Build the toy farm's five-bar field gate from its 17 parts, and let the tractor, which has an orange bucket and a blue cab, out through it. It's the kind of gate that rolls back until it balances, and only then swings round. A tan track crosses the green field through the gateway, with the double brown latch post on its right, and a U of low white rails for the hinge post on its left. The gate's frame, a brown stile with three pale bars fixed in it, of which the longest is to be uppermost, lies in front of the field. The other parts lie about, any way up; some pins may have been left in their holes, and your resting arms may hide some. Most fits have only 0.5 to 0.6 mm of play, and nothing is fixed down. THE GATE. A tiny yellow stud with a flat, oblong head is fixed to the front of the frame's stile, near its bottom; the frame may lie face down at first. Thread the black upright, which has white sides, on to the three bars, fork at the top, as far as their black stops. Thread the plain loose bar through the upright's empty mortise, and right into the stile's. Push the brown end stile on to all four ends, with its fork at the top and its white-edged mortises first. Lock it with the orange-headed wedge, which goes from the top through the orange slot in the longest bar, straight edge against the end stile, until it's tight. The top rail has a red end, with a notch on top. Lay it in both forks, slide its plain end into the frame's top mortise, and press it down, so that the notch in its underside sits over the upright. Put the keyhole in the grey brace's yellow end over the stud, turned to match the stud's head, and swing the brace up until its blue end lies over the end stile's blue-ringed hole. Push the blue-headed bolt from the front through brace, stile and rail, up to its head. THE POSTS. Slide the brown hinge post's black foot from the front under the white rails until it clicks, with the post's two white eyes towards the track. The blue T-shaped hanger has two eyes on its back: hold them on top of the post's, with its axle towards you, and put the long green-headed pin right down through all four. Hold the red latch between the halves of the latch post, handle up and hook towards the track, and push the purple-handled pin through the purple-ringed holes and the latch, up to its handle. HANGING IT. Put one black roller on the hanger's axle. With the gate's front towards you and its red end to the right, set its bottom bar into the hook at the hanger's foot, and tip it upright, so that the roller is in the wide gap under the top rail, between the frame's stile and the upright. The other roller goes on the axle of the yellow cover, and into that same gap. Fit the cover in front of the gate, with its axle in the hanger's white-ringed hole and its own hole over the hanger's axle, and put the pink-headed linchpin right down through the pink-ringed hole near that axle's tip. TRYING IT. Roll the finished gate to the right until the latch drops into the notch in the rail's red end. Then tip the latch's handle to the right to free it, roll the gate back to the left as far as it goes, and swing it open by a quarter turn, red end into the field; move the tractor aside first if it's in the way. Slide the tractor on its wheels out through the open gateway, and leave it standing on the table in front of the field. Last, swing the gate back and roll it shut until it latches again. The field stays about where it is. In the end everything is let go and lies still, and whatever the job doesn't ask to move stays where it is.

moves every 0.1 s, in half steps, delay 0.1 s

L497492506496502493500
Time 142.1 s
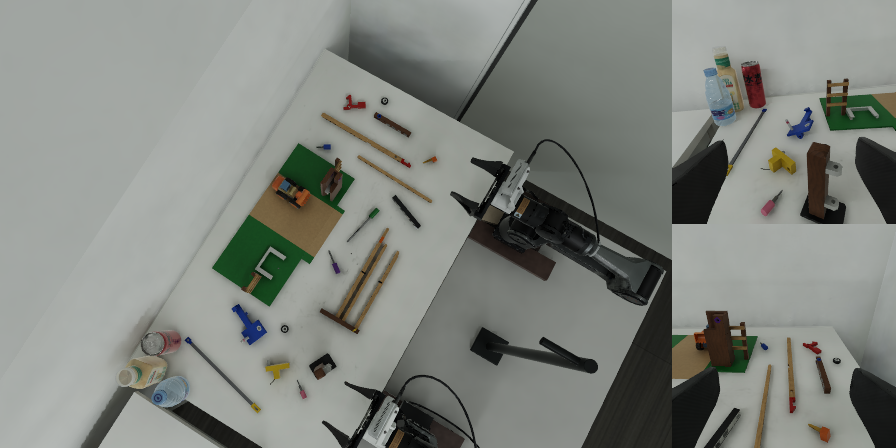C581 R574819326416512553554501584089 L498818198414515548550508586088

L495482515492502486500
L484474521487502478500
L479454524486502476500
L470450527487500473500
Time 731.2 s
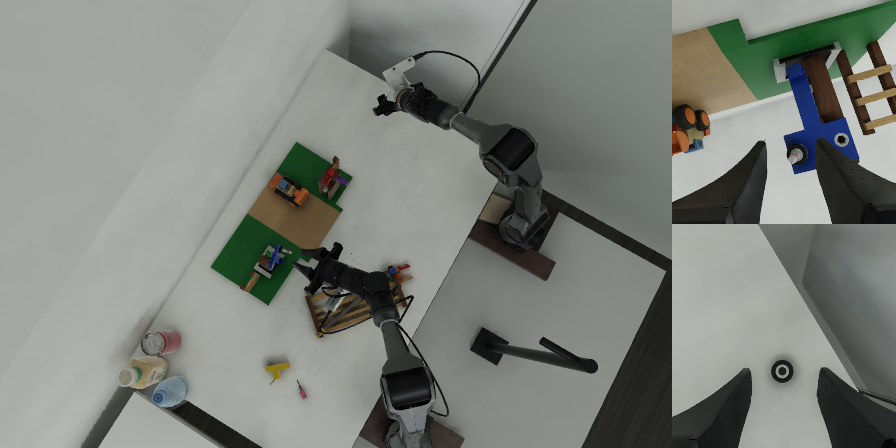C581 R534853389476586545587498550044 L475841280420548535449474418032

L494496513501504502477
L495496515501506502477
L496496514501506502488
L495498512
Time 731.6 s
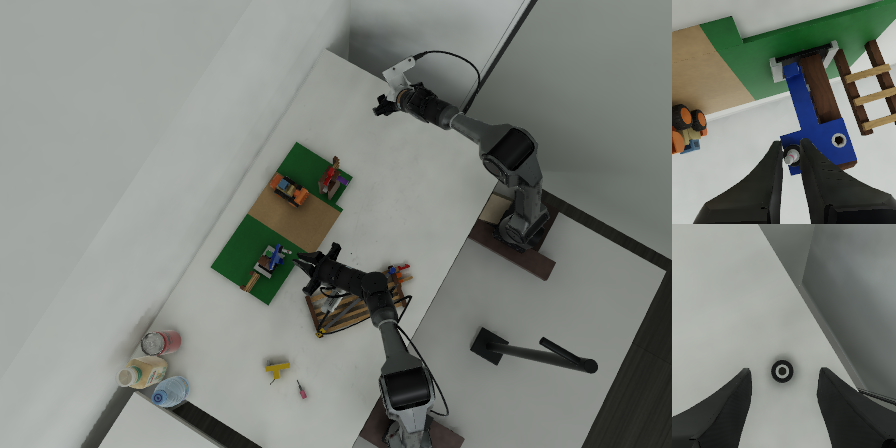C581 R534853389476586545587498550044 L474841280420548535449474418011

L496500509
L497500506
L491502505
L487502505
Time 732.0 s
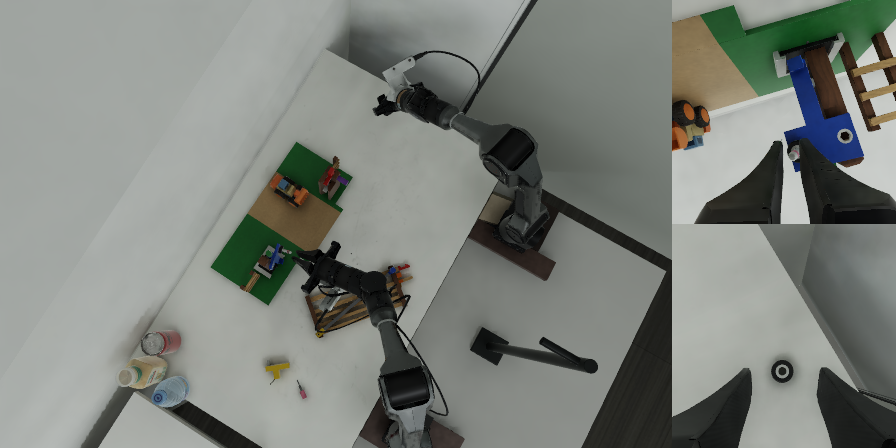C581 R534853389476586545587498550044 L474840281420547537447474419010

L482502506
L482502506
L482500506
L482500506
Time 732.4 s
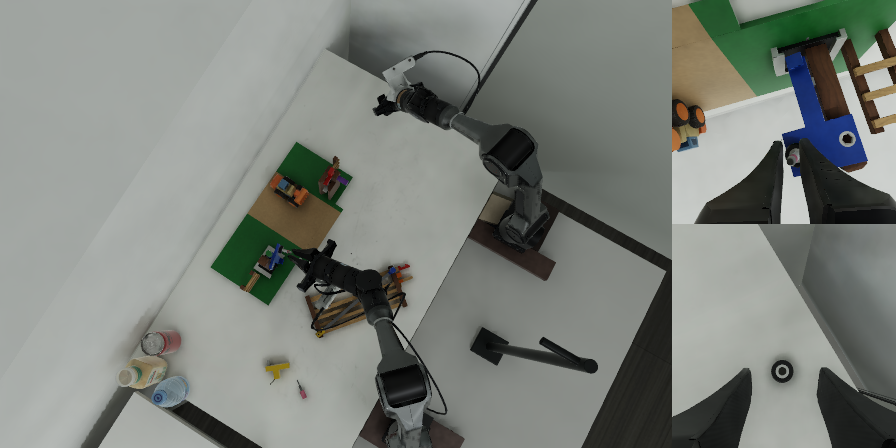C581 R534853389476586545587498550044 L471841282420547537447475419010

L483500507
L483500507
L485500506
L487498505
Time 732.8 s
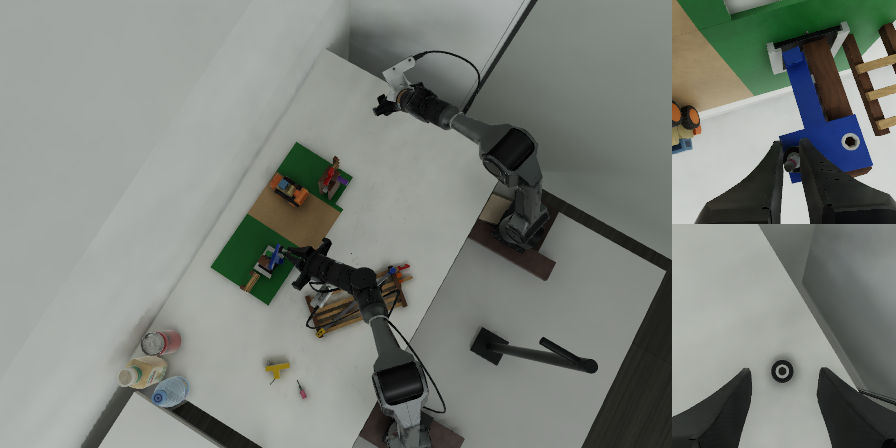C581 R534853389476586545587498550044 L469841283420547537447474419010

L502498499
L516498495
L527498491500500500523
L533498485500498500523
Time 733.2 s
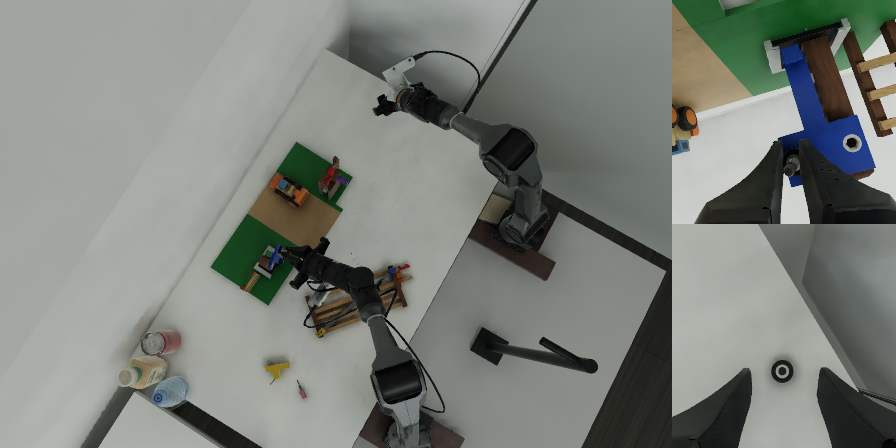C581 R534853389476586545587498550044 L468842283420548537447474419015

L537494483500498500512
L534492482
L528492484
L519494484
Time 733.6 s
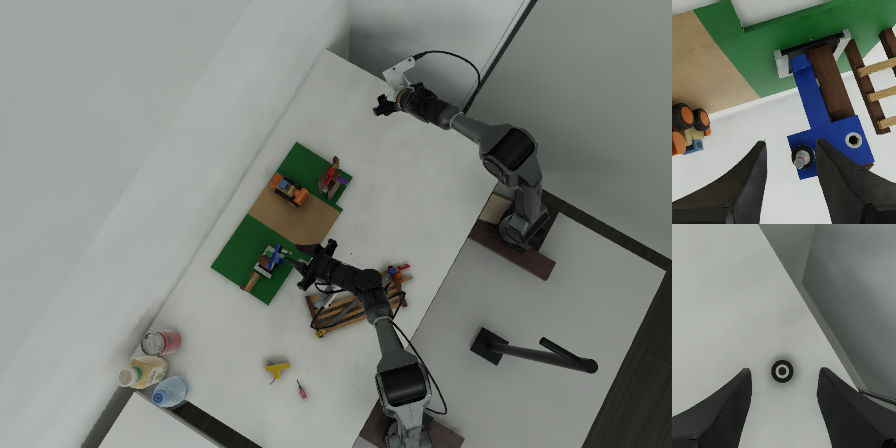C581 R534853389476586545587498550044 L472841283421548538446473420032

L516496484
L518498483
L521498481
L522498482
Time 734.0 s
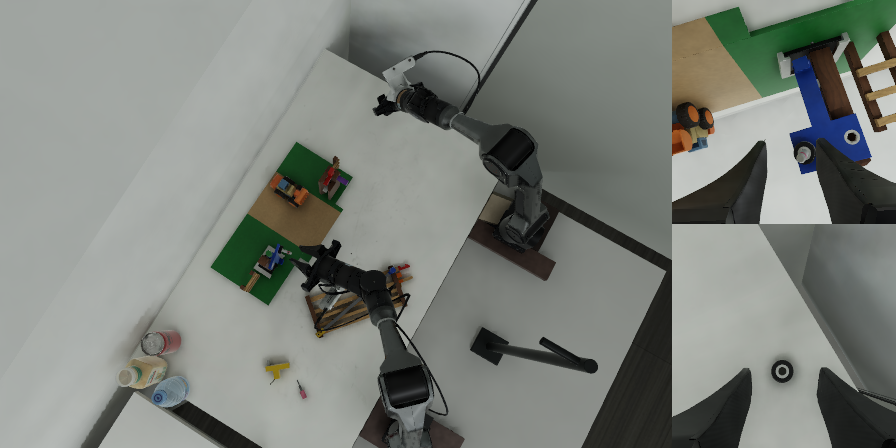C581 R534853389476586545587498550044 L475841282421548538446473420032

L516496484
L510496485
L505498485
L505500485
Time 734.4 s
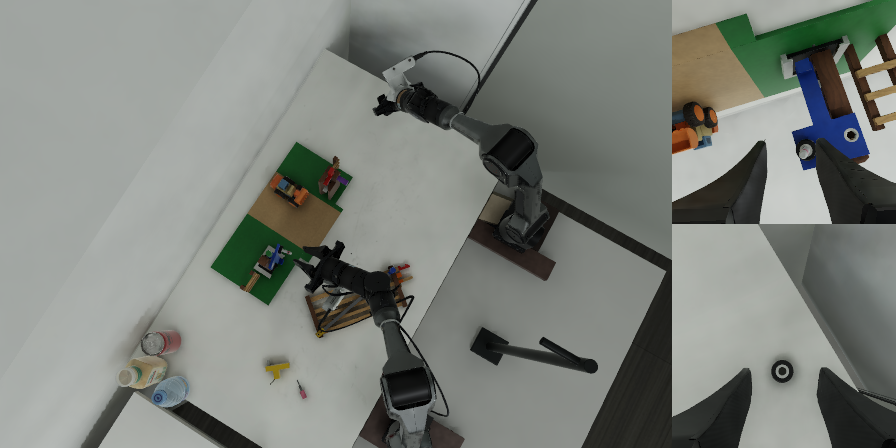C581 R534853389476586545587498550044 L476841281421547538446473420032

L505500485
L506500487
L504498491
L501498495
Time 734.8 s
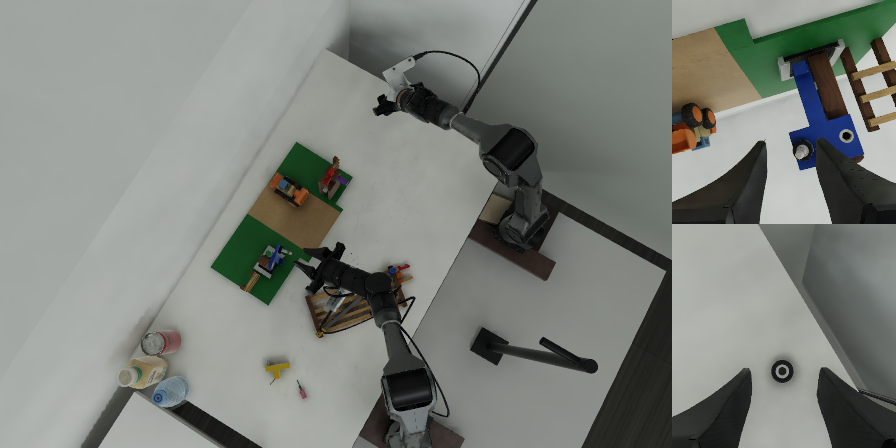C581 R534853389476586545587498550044 L477841280420547537447473419032

hold
hold
hold
hold
L505492488502494499540
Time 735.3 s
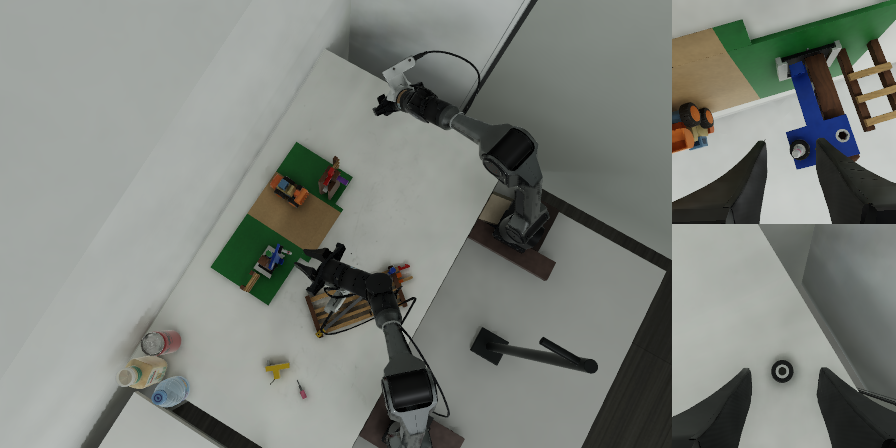C581 R534853389476586545587498550044 L477840280420547536448474419032

L508482474502488496540
L491476457507476491536
L469476444509468488517
L454486437510462485506
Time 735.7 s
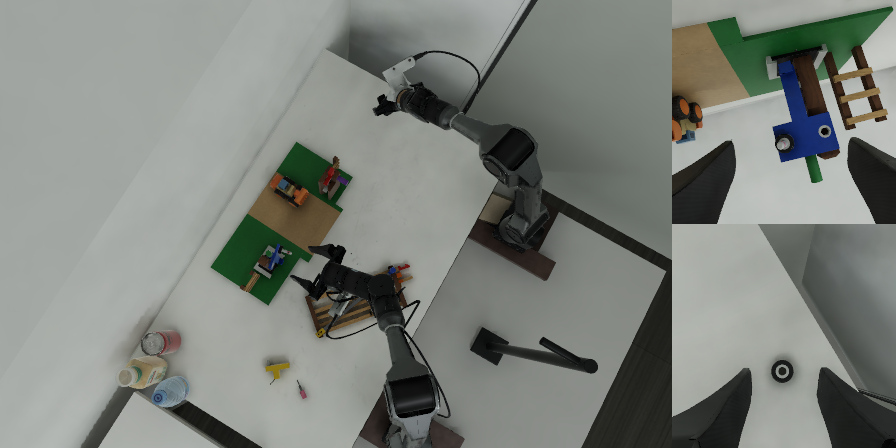C581 R534853389476586545587498550044 L478838277419548532452477415077

L447490434510458482500
L454494446511464484500
L465496460513472487500
L472500472513478490500
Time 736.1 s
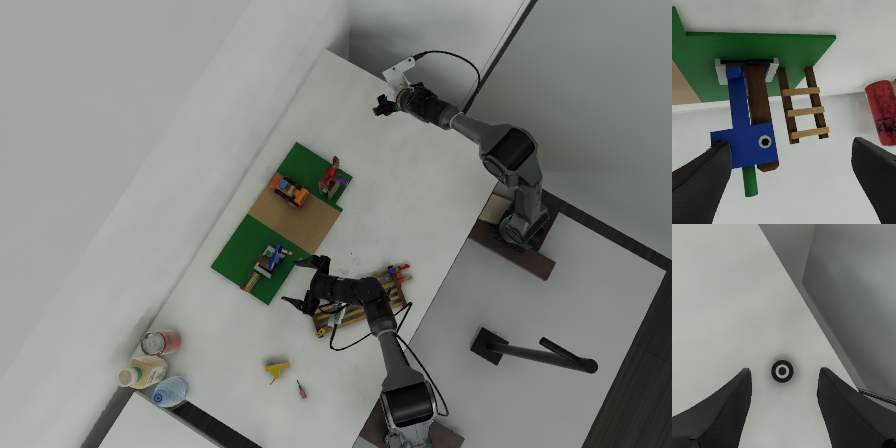C581 R534853389476586545587498550044 L471836264418555515473485405083

L474500476513480490500
L470502464515472486500
L464504454518466483500
L464508447519460482500
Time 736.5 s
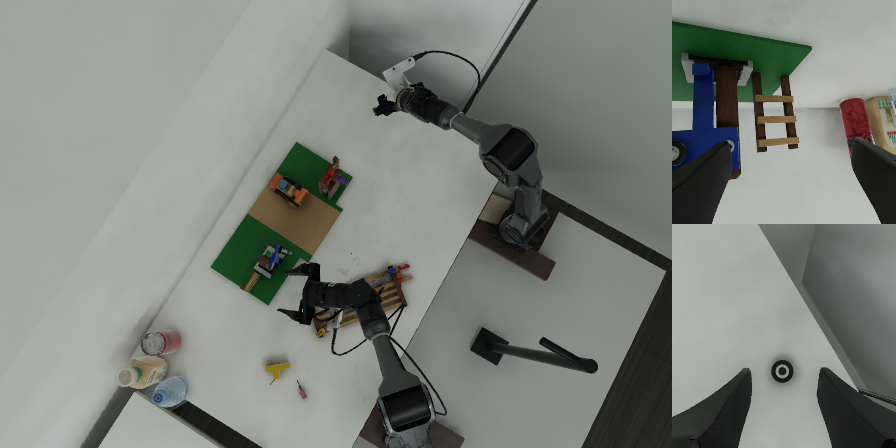C581 R534853389476586545587498550044 L467836258420559506487492401083

L466512446519460482500
L472514449520460483500
L473516451522460482500
L477516453523460484500
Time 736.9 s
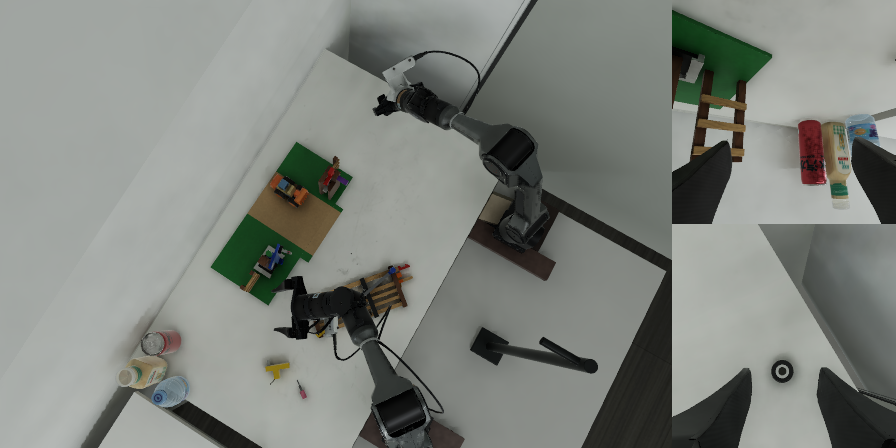C581 R534853389476586545587498550044 L463838247426567492512500401083

L478516455525460483500
L482518457525460483500
L484518461525460483500
L488520463523460484500
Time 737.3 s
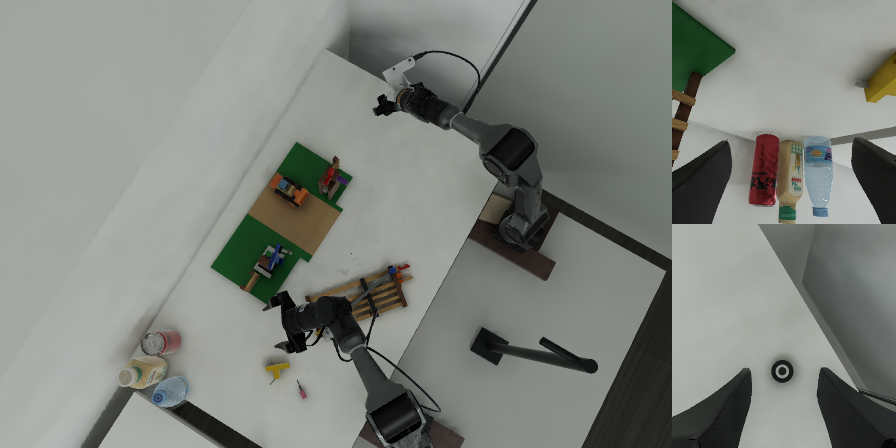C581 R534853389476586545587498550044 L461840237436575481536507407083

L489520465526460485500
L490520467526460485500
L492520470527460487500
L492520475527460487500
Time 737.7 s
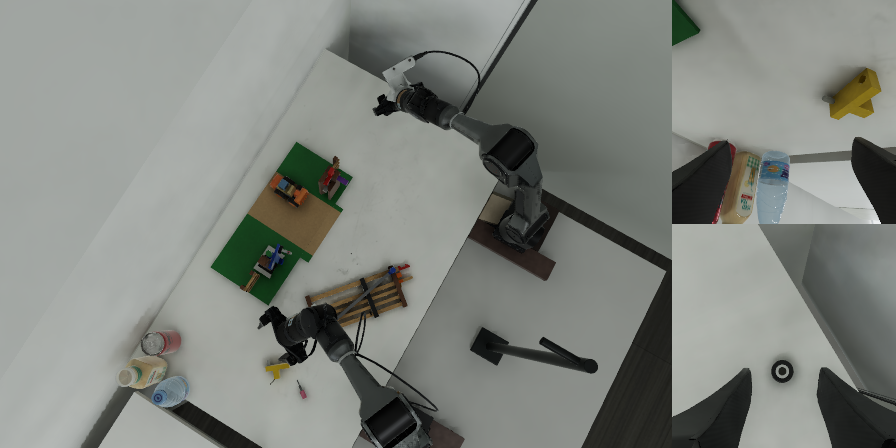C581 R534853389476586545587498550044 L460842228449582474559511420083

L493520476527458487500
L495520480527458487500
L494520482528458488500
L496520486528458488500
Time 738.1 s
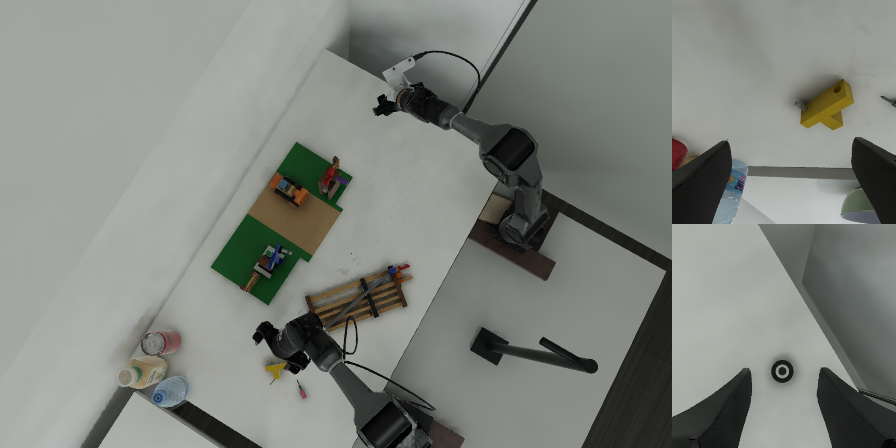C581 R534853389476586545587498550044 L461844222461588472575513435083

L496518489530458487500
L497516490530458487500
L496516493531456489500
L495516496531456489500
